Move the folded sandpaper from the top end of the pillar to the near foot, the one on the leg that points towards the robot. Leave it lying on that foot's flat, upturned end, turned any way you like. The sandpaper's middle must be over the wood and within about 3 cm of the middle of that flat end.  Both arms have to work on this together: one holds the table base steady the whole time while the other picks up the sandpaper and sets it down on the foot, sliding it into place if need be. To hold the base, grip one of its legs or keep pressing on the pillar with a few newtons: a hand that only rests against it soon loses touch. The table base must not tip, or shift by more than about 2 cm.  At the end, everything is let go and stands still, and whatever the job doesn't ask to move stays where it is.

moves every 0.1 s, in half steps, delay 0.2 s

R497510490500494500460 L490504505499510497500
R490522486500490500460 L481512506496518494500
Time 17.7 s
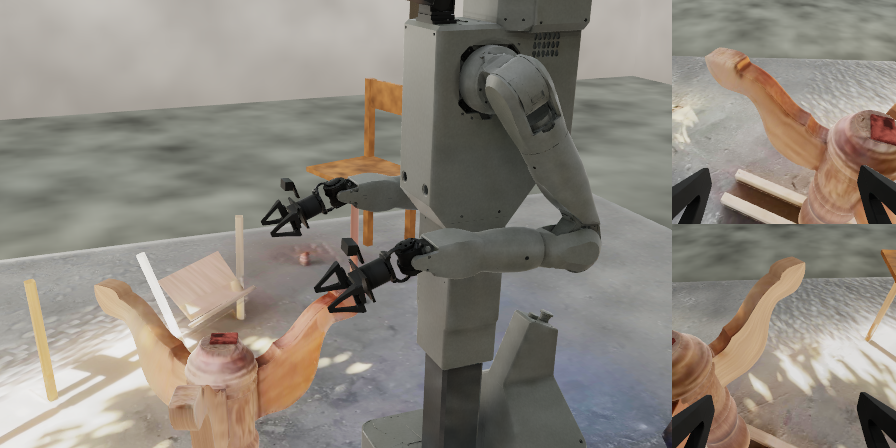C519 R454679752413536466465502593089e605670802 L493679642411534471468496595089e642670699

R487538476503484499469 L468516507493528491500
R483546470503480499489 L459520507489532490500
R480546467500478500500 L455520507489536490500
R477546468500480500500 L456518505489536490500
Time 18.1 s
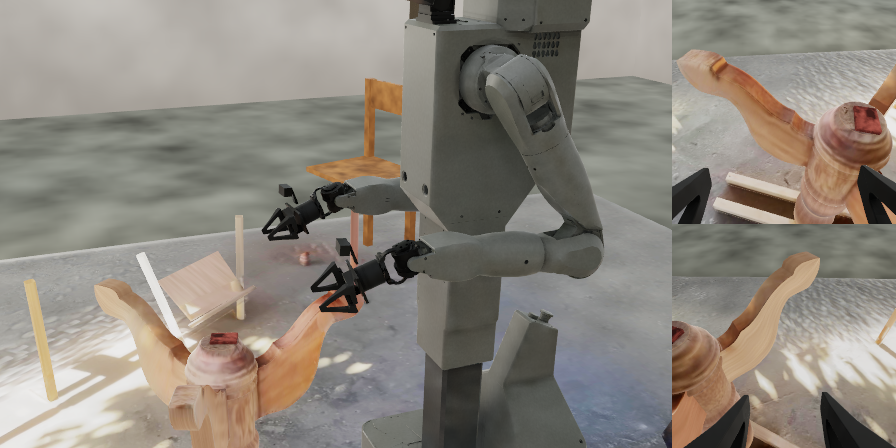C519 R453684748416536459457501590044e601671805 L489681645408536484482498598089e641671690

R479546469503480499500 L456518503489536490500
R480546467503478499500 L456518503489536490500
R477544468502478501500 L454520503489536490500
R476546472502480501500 L455518501489534490500
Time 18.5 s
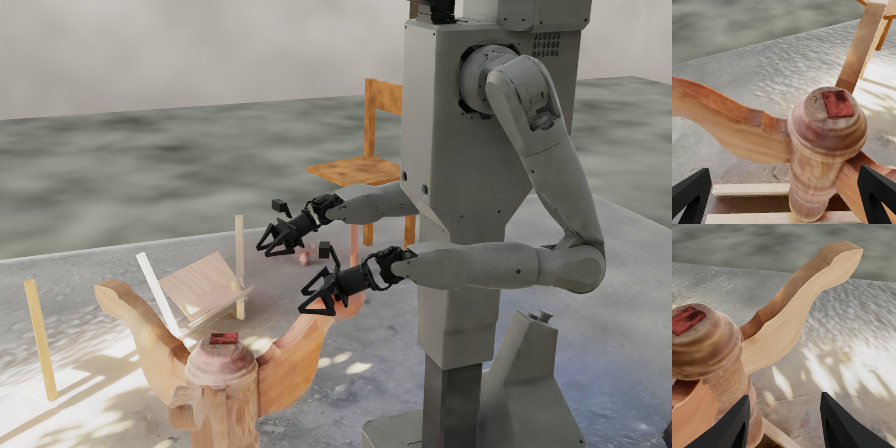C519 R450693740424537447443501582044e593672810 L481684650409542506509504600089e635672670

R477544468501480498500 L453516500489534490500
R478544467501480498500 L453516500489536490500
R475544470502480501500 L452516497486536491500
R475544470502480501500 L451514493486534493500
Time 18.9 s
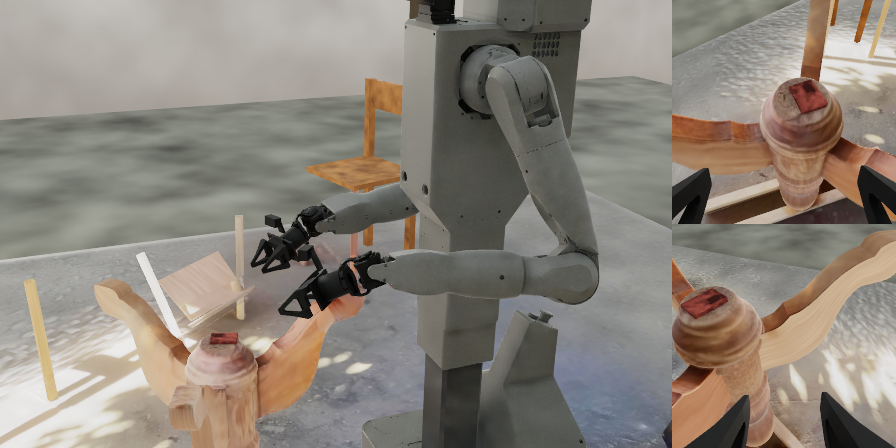C519 R448702733433538436431501572044e583674814 L473688654417549528536507593089e625671652

R477544470502480501500 L451512495488534493500
R474542471502480501500 L450512497488534491500
R475542470502478501500 L448512496488534491500
R472544471502480501500 L449508494489532494500
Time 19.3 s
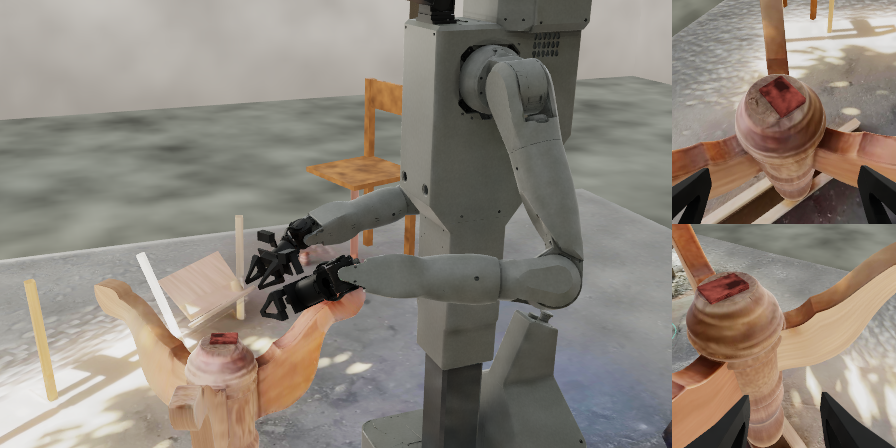C519 R445711726444538426420500560044e572675815 L465692658431556545559509580089e612667637

R476524485502490501500 L460502488492520497500
R478526484502488501500 L459504489491520495500
R482532472500482500500 L461514503490530492500
R480550467503480499500 L454518504490532492500
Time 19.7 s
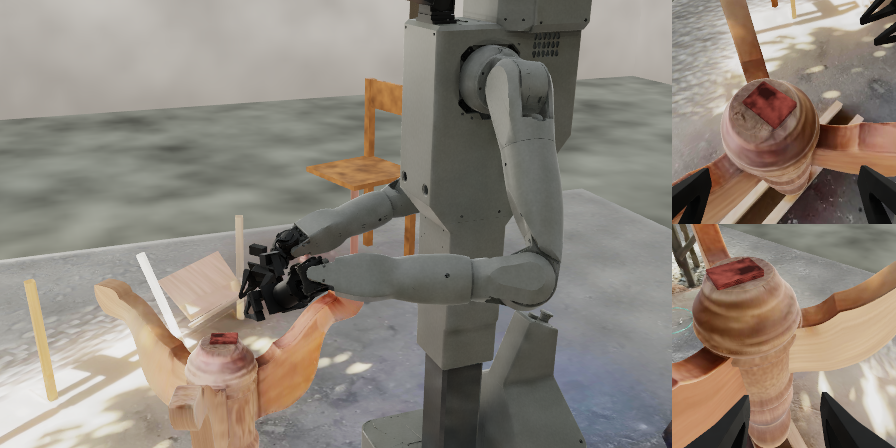C519 R442717720454538420413500550044e562676813 L458694660444561555575510565089e597663629

R475522482502490501500 L457500491492520497500
R475518480501488503500 L453498494492522497500
R481528470500482500500 L458510504492530493500
R480546467503480499500 L450522509491536490500
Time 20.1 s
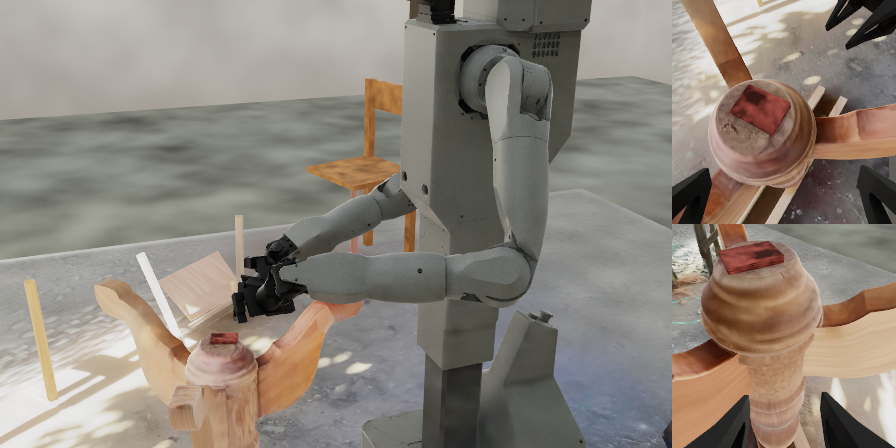C519 R441724715464539415408500539044e553676811 L453697661459567562587508549089e583660626

R474534461502480501500 L441510510492536493500
R473526458501480503500 L439508510491536495500
R477514470500490500500 L456502503494520498500
R481508470500492500500 L463504503496516499500
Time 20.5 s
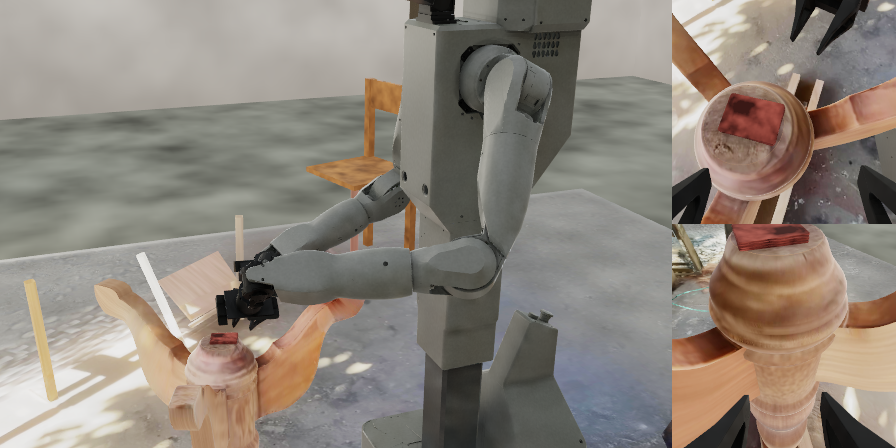C519 R439732709477541411403500525044e543675807 L447702664480572566597504525089e567655627

R491512467500488500500 L476514508496520494500
R494520470501488498500 L475520499494518494500
R488506474500494500500 L473502505496512499500
R488500481499496502500 L476500508499508502500
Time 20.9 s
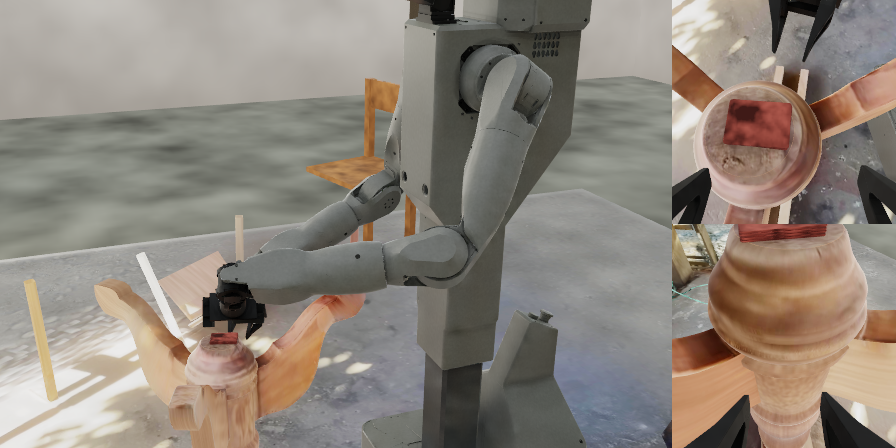C519 R438736703485541410401500516044e535674801 L442705665492575565599501511089e554651630

R493500485 L482510502
R496506488500496500500 L487516500499502497500
R496504488 L489516502
R495502485501496498500 L485512505498504499500
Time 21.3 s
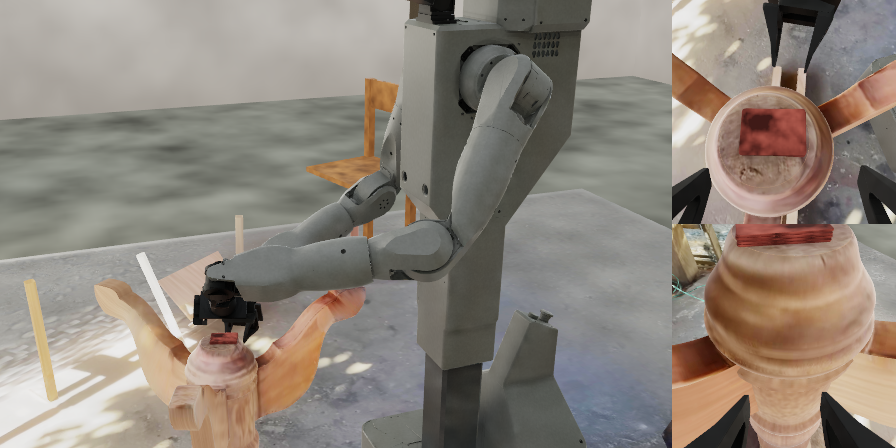C519 R437736700488541409401499513044e532674798 L438705666496575565600501505089e547649633

R495500485500496500500 L483508505e475484504
R495500490 L486504503e481486500
R494498494 L491500497
R497500497 L493498491
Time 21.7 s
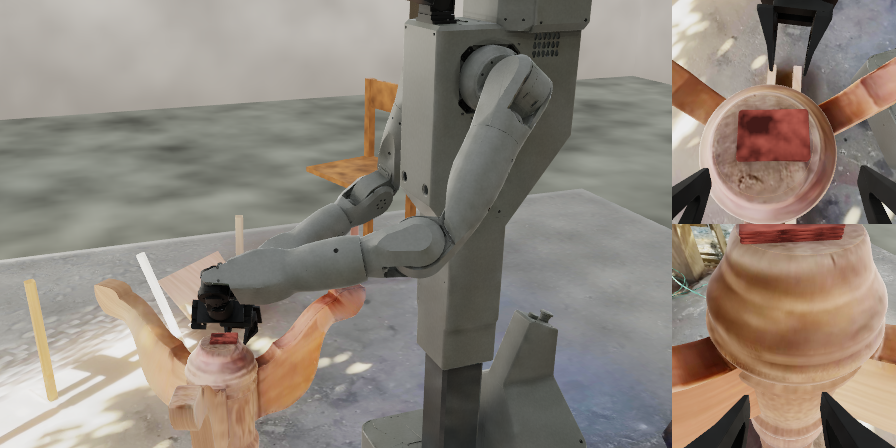C519 R437737698491541409400499510044e530673796 L437708668499576565600500502089e544648635

L495500492
L496500492
R497500497 L496500492
L496500492
L496500494
L496500494
L496500492
L496500492
L496500492
L496500494
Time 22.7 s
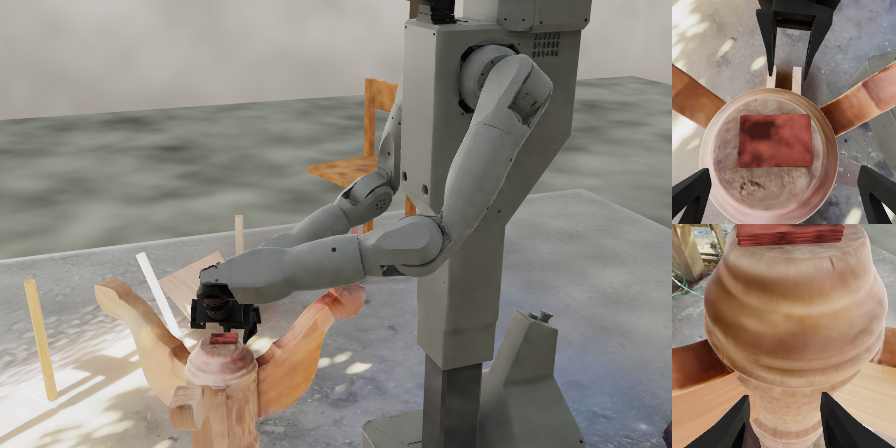C519 R436737698491541409400499509044e529673796 L436708669499576565600500502089e544647635

L498500495
hold
hold
hold
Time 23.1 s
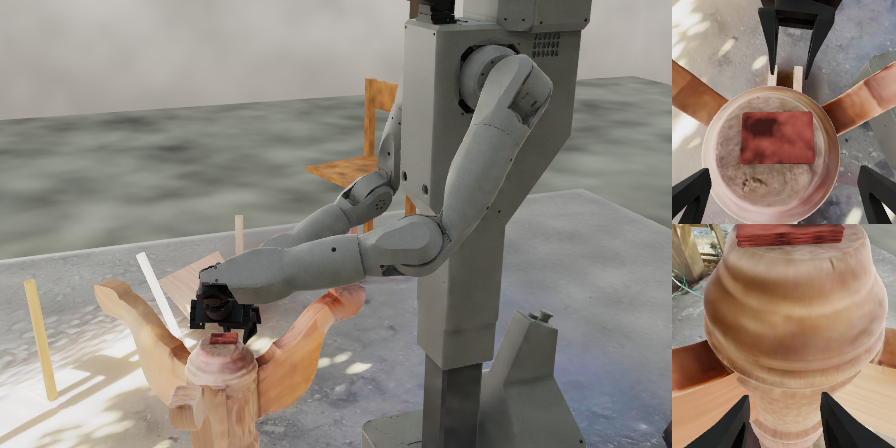C519 R436737697491541409400499509044e529673795 L436708668499576565600500502089e543647635

R497500497 L499506502
R496500492 L497510508
R495500490 L498514512
R494498487 L497514514
R495500490 L496508516
R495500490 L498510516
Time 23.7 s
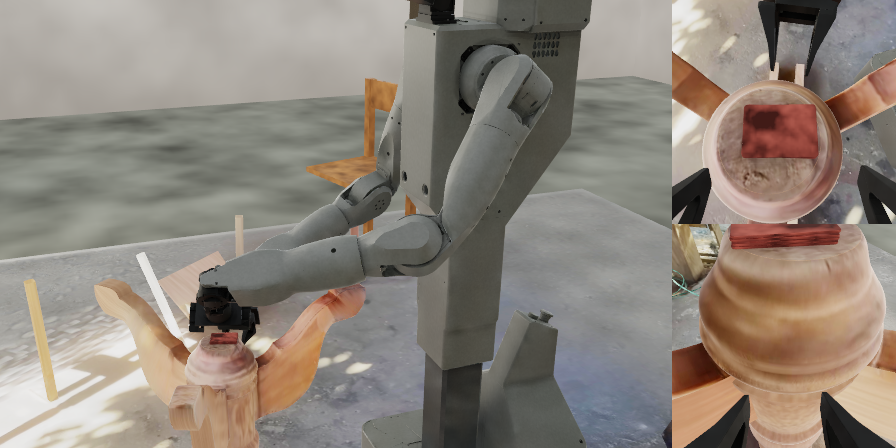C519 R435737697491541409400499510044e528673794 L436710667498576565600500504089e543647635

R495500490 L497512514
R495500490 L499516515
R496500488 L498514516
R497500490 L498510516
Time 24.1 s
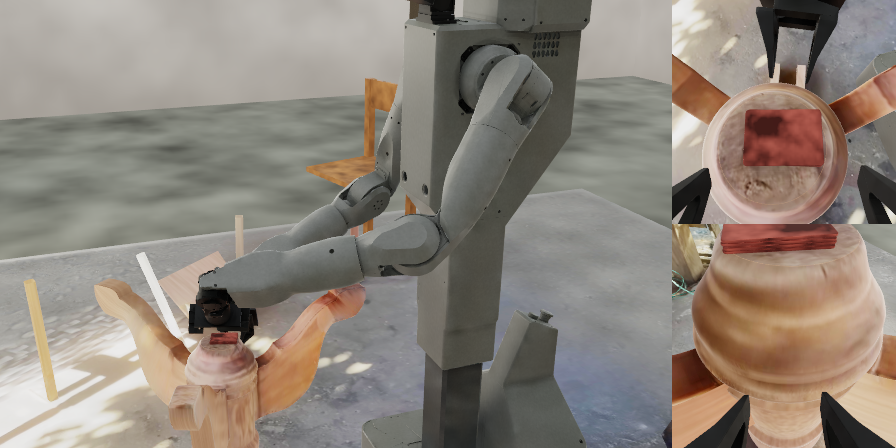C519 R434737695491541409400500509044e527673792 L435712668497576565600500504089e542648637

R497500490 L498510516
R500500489 L498512516
R500500489 L498514516
R500500487 L498514516
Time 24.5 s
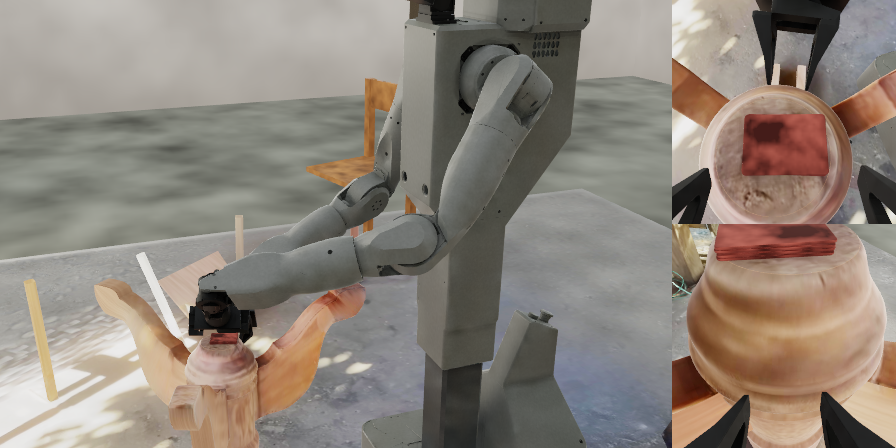C519 R434737693491541409400500509044e526672791 L434713670497576565600500504089e541648638

R500500500 L500500500
L500500500
hold
L501500504
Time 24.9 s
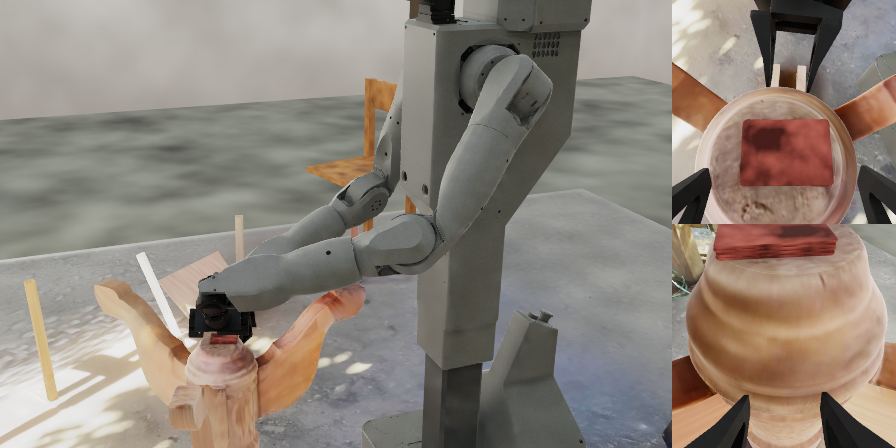C519 R434738693492541409400499509044e526672791 L434715671498576565600500503089e541648640

R500500494 L501502504
R500500489 L501502503
R500500489 L501502503
R500500489 L501500503
R499500491 L501500504
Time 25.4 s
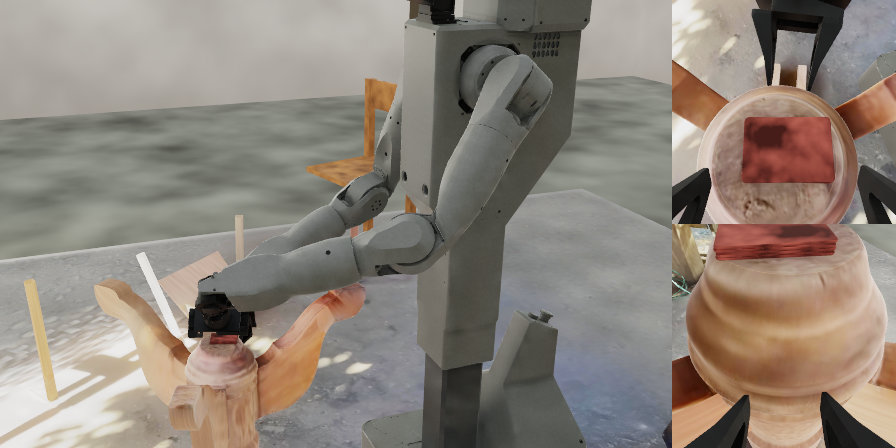C519 R434738693492541409400499509044e526672791 L434715671497576565600500503089e540648640

R500500489 L501500504
R499500491 L501500504
R500500489 L501500504
R499500491
R500500489
R500500489 L502510513
R499500491 L503520522
R500500489 L504530531
R500500489 L505532534
R499500491 L506524524
R499500491 L504514512
R500500489 L503506503498500499495
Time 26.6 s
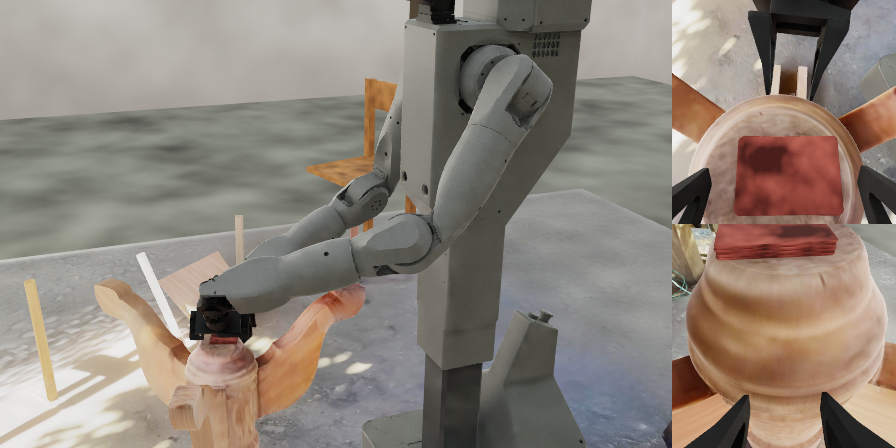C519 R434738693492541409400499508044e526672791 L434719676498576565600500503089e540649642

R500500489 L502504501498500499495
R499500491 L503504499498502499492
R500500489 L503504499500502500492
R500500489 L503504499501500498492
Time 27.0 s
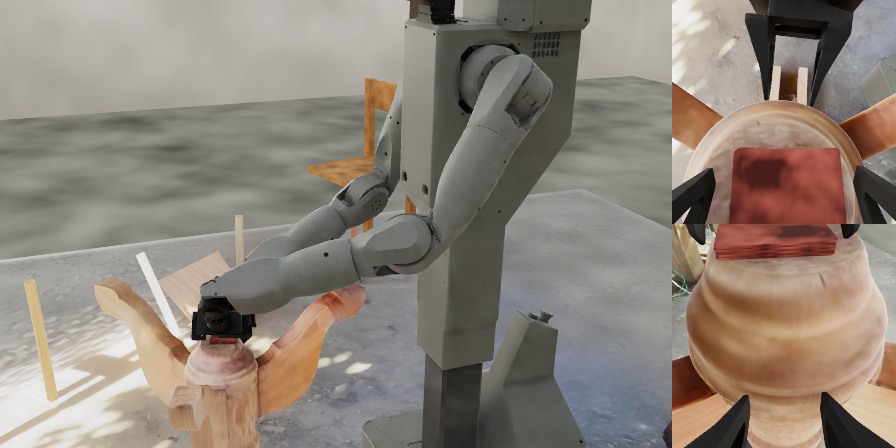C519 R434738693492541409400499508044e526672791 L434720677497576565600501503083e540650643

R499500491 L503504499501500498492
R499500491 L504504499499500497492
R500500489 L504502499498500499492
R500500489 L504502499500500500492
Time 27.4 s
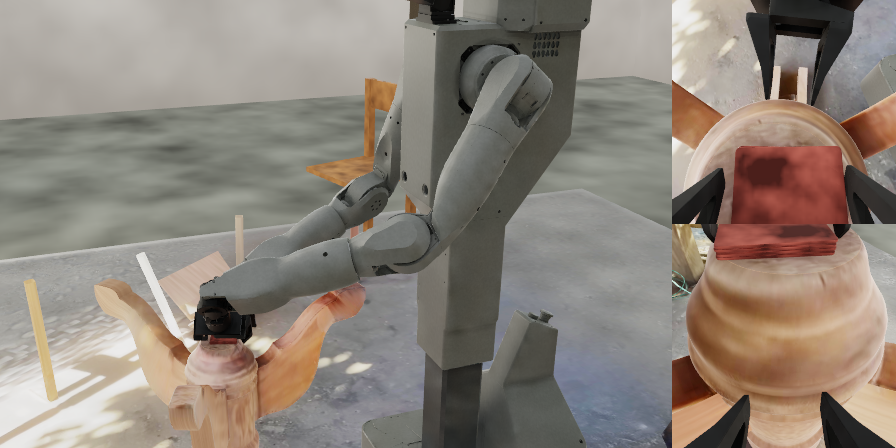C519 R434738693492541409400499508044e526672791 L434720677497576565600501503071e539649644

R499500491 L504504499500500500492
R499500491 L504504499501500498492
R500500489 L504504499501500498492
R500500489 L502504501500500500495
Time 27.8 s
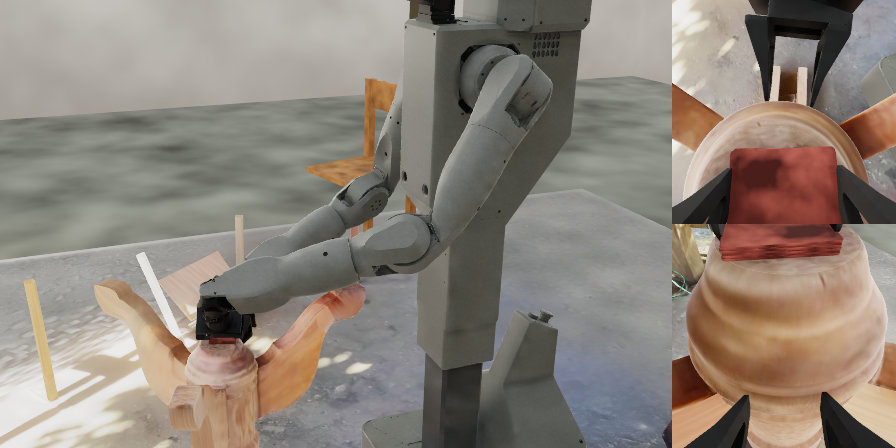C519 R434738693492541409400499508044e526672791 L434720677498576565600501503062e539649644

R500500489 L503504497500500500495
R500500489 L503484497499500497506
R499500491 L503464499
R500500489 L515434505
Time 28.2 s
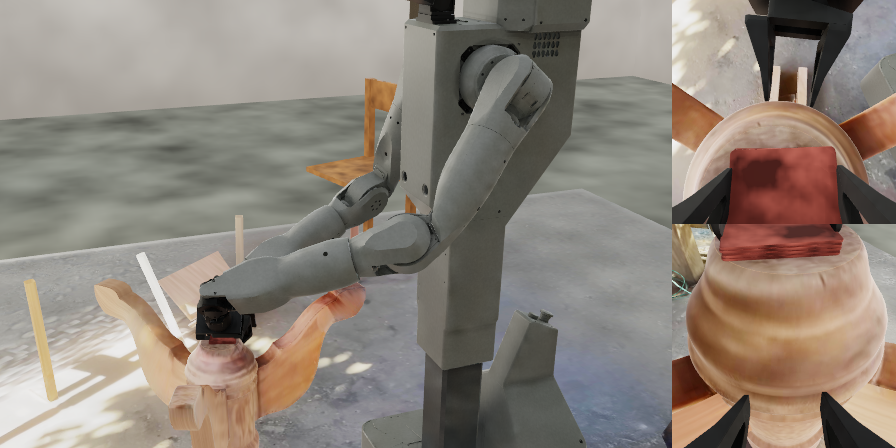C519 R434738693492541409400499508044e526672791 L434720677498576565600501503062e540649643

R500500489 L528418510
R500500489 L525446503
R499500491 L513488492
R499500491 L507510492
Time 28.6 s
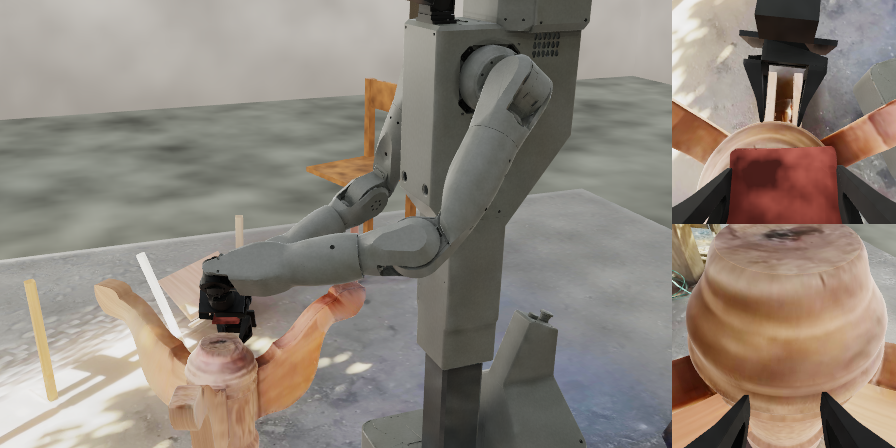C519 R434738693492541409400499508044e526672791 L436707680499576565600501502062e544650638

R500500489 L505508498
R500500489 L504506499
R499500491 L503504499
R499500491 L503504499
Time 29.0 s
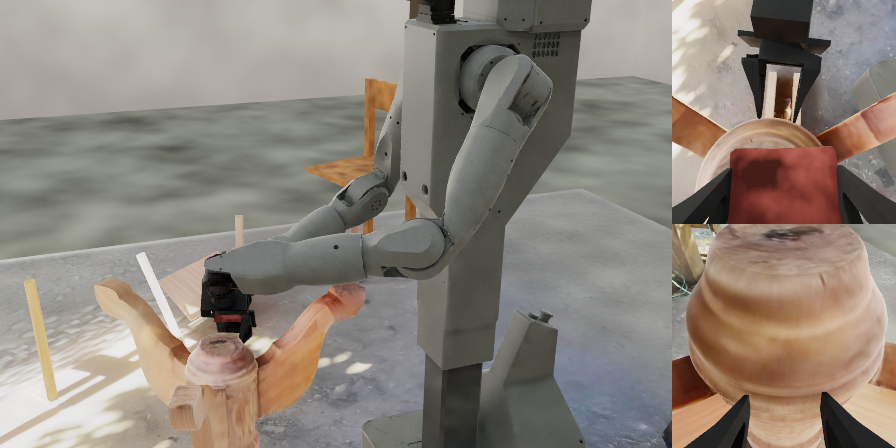C519 R434738693492541409400499508044e526672791 L437706679498576565600500502062e545650636

R500500489 L503504499
R500500489
R499500491
R499500491
R500500489
R500500489 L521490512500494500500
R499500491 L541480523500490500500
R499500491 L561474531501488503500
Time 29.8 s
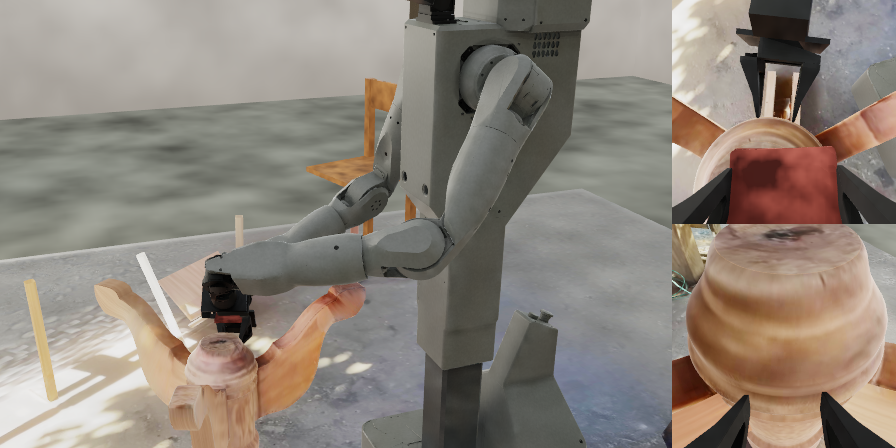C519 R434738693492541409400499508044e526672791 L438707679498577564600500503062e547650636

R500500489 L566476528502486501500
R500500489 L564478523500486500500
R500500489 L563476527500488500500
R499500491 L563472531502488501500
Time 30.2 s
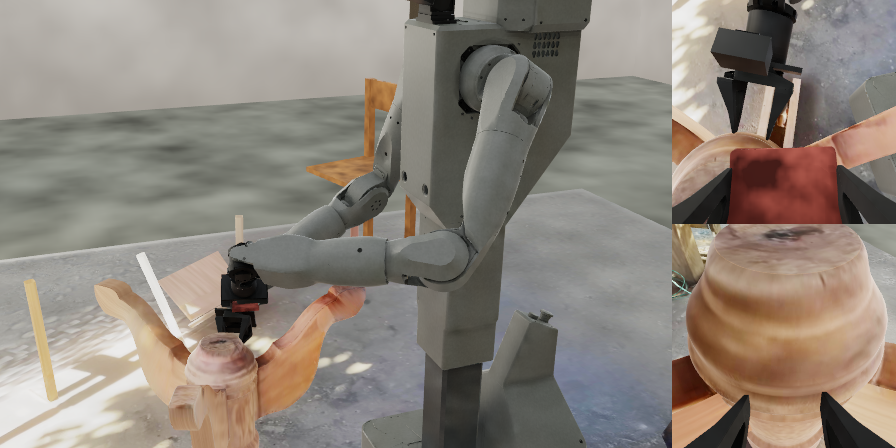C519 R434738693492541409400499508044e526672791 L448702685492577564599500512062e559655632

R499500491 L561474531502488501500
R500500489 L564482529500486500500
R499500491 L567486533500486500500
R499500491 L567486533500488500500
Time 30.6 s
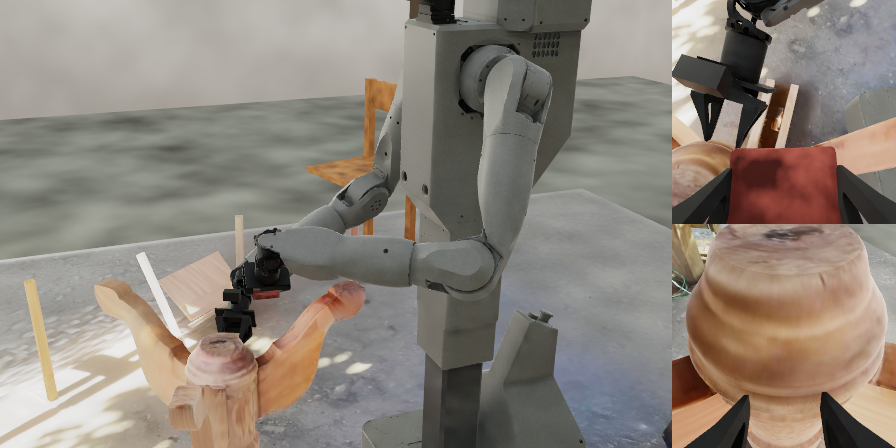C519 R434738693492541409400499508044e526672791 L460697692486576563598500521062e572658628

R500500489 L567492533500488500500
R499500491 L567494533500486500500
R499500491 L565496532502486501500
R500500489 L569500533503488499500
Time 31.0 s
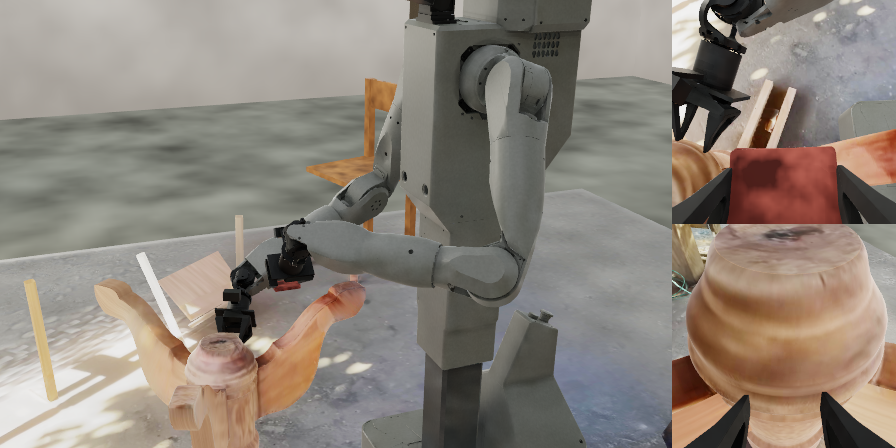C519 R434738693492541409400499508044e526672791 L472694698480577561595500531062e584661628

R500500489 L571502534501488498500
R499500491 L567502533500488500500
R500500489 L566502535500488500500e573518528
R500500489 L568502535501488498500e577518534
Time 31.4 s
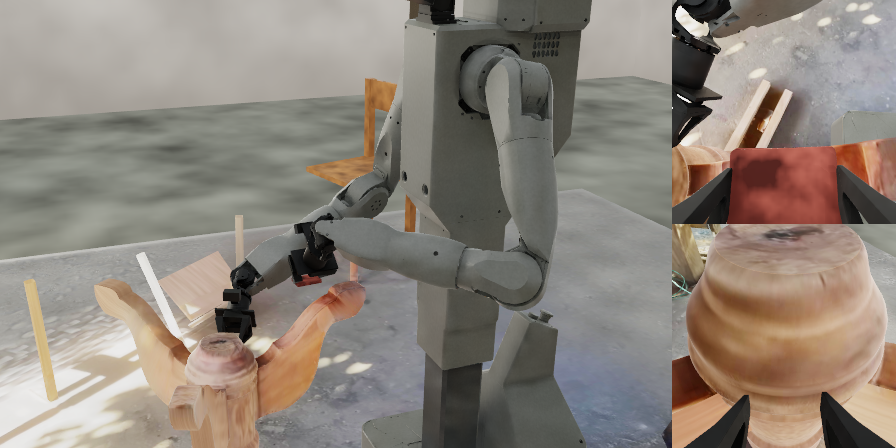C519 R434738693492541409400499508044e526672791 L484694705474576559592500540062e597664630

R499500491 L567502539503488499500
R500500489 L562504541504494501500
R500500489 L555508535
R500500489 L544510525
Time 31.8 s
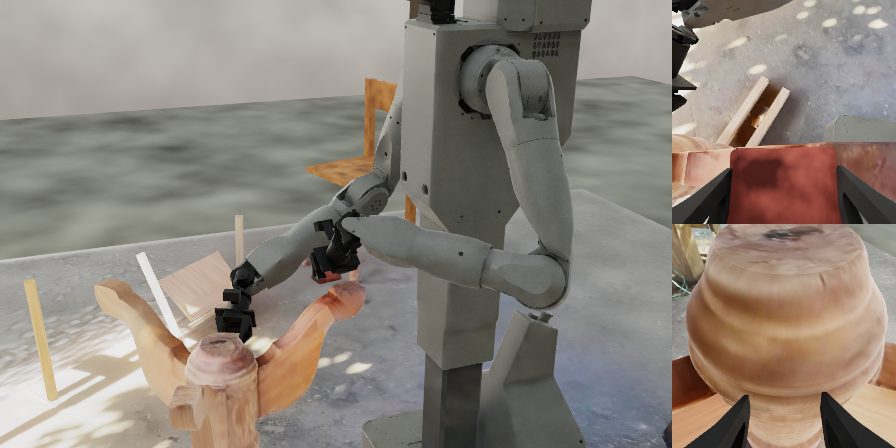C519 R434738693492541409400499508044e526672791 L496695710470577557588500548062e610666635

R500500489 L534506519
R500500489 L529504515
R500500489 L520508509
R500500489 L514512507e519504518
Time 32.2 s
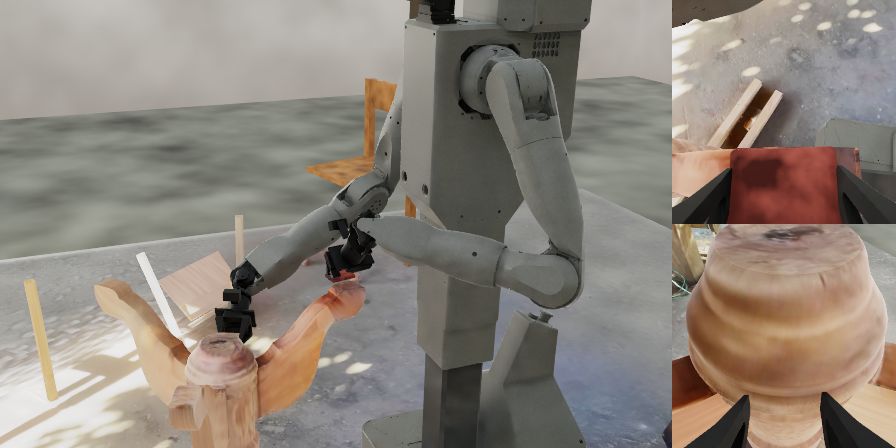C519 R434738693492541409400499508044e526672791 L504696715469576557588500548062e618667638

R499500491 L509512503e517506519
R499500491 L510510508
R500500489 L507510509
R500500489 L504510506
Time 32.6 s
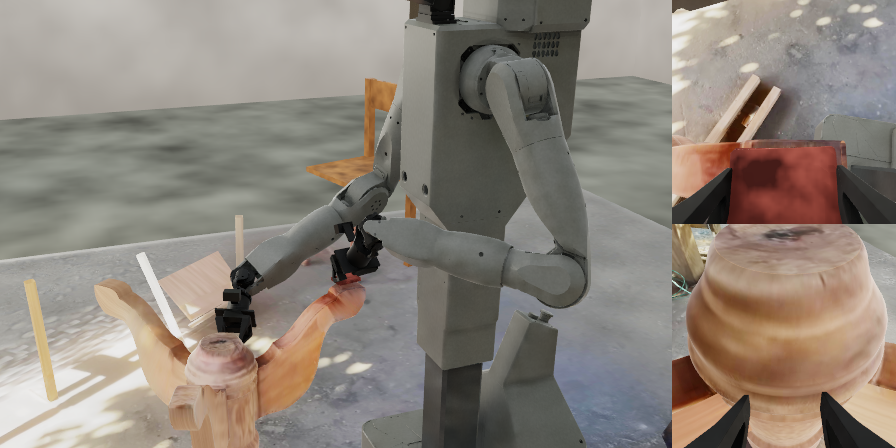C519 R434738693492541409400499508044e526672791 L507699716469577556588500548062e622667640

R500500489 L503508503
R499500491
R500500489 Le504504512
R500500489 L497498501e502504511
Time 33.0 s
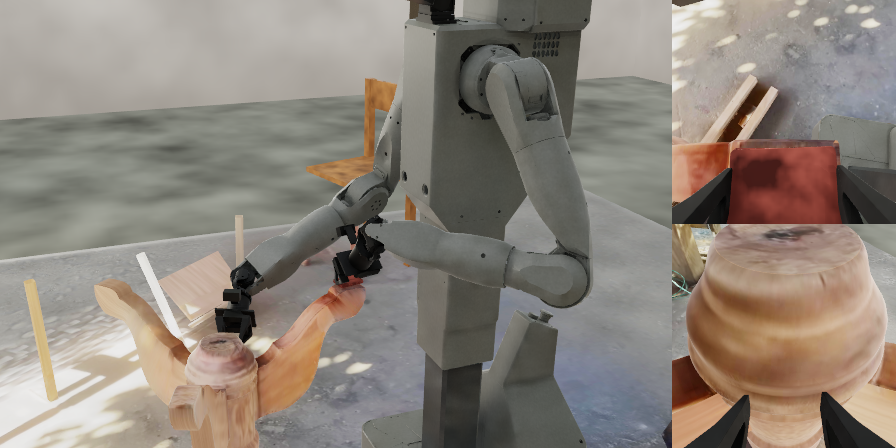C519 R434738693492541409400499508044e526672791 L508701717469577557588499548062e623667641

R500500489 L499498504
R499500491 L499498504
R499500491 L497496501
R499500491 L497496501
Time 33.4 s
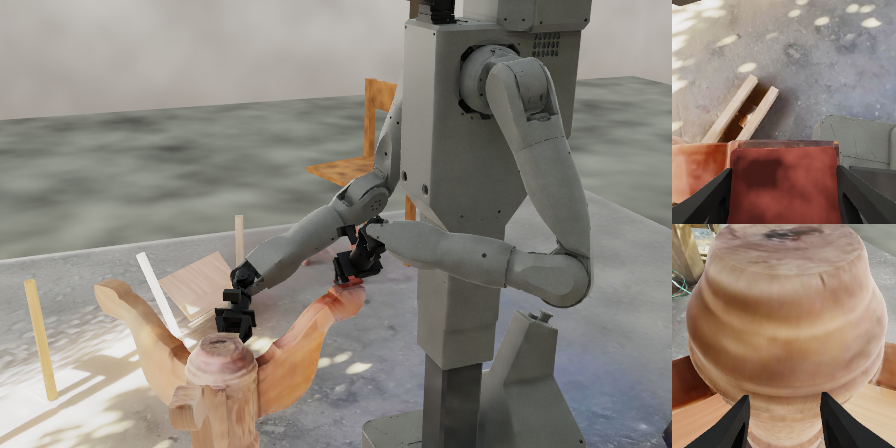C519 R434738693492541409400499508044e526672791 L508701717469577556588500548062e624668642

R500500489 L497496501
R500500489 L497496501
R499500491 L497496501
R500500489
R499500491 L497504501
R500500489 L499510502
R500500489 L500512500
R499500491 L501514498
R499500491 L500516500
R500500489 L502518501e508506520
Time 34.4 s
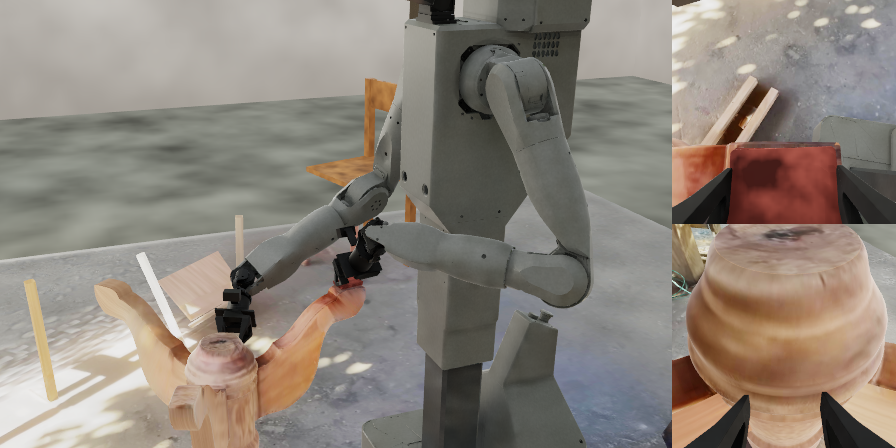C519 R434738693492541409400499508044e526672791 L508702717469576557588500548062e624668642

R500500489 L502512501e508506520
R500500489 L501514503
R500500489 L500500500
R499500491 L500500500
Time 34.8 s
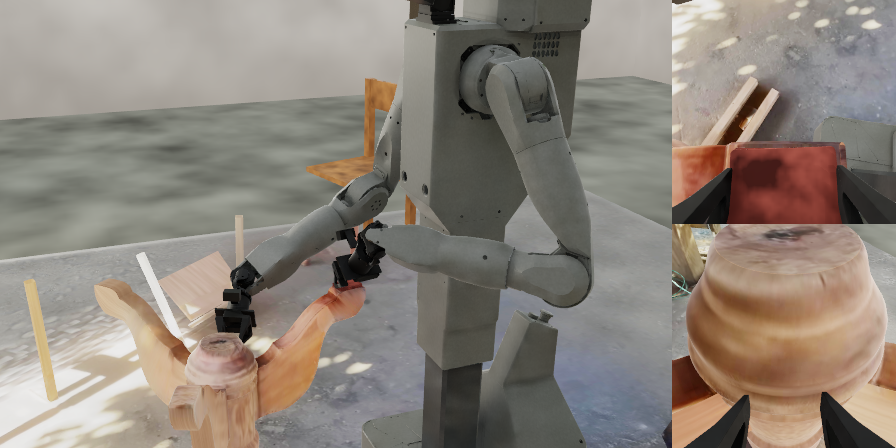C519 R434738693492541409400499508044e526672791 L508704717469576557588500548062e625668645

R500500489
R500500489
R499500491 L500502500500500500529
R499500491 L500502500500500500529
R500500489 L500502500500500500520
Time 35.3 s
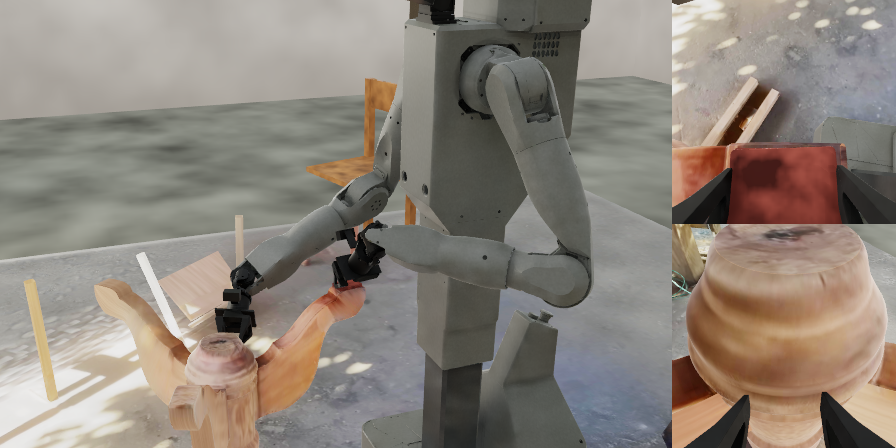C519 R434738693492541409400499508044e526672791 L508704717468576557588500548066e625669645

R500500489
R500500489
R499500491
R500500489
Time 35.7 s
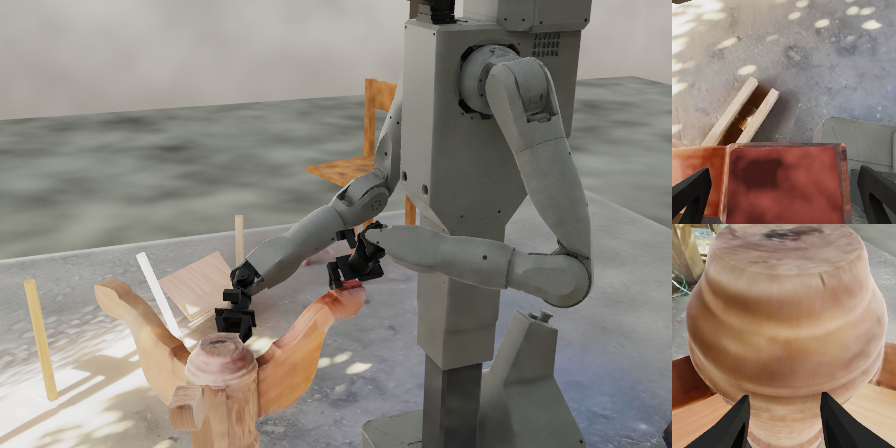C519 R434738693492541409400499508044e526672791 L508704717469576557588500548089e625669645

R500500489 L503482497
R500500489 L505464493
R502500511 L511446481
R503500527 L514444467
R503500537 L514454461
R505504527 L512478479e517494495
